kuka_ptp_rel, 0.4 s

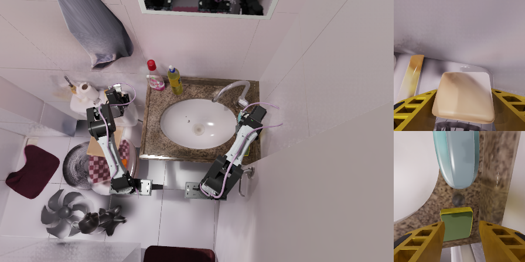R joints -30 95 70 -56 5 -31, 277 -368 252, 9 -16 -98, 0 -99 16, 43. L joints 18 150 82 25 -2 7, 539 374 34, 68 26 -68, 26 -96 -11, 59. Camera 15 -142 1248, 26 1 -97, 6 -100 0

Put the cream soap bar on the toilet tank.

R: GRIP(43.2)
L: PTP_REL {A1 0.03, A2 3.20, A3 3.11, A4 0.15, A5 0.06, A6 0.06}
L: GRIP(18.4)
